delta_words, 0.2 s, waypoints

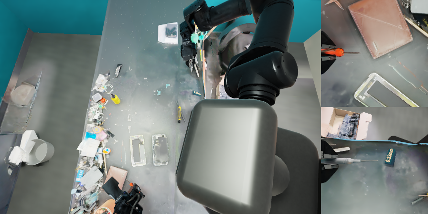R 178 800 507, 28 90 -32, -96 29 -2, 9. L -127 831 -155, -6 98 20, 69 -11 72, 12. Camera 897, 0 96 29, 100 0 0

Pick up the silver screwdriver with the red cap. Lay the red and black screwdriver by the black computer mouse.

R left 7 up 5 near 13 tipnear 1 cw 1 tipright 2 close 9 L right 10 down 4 near 13 tipnear 2 ccw 4 tipright 1 close 12
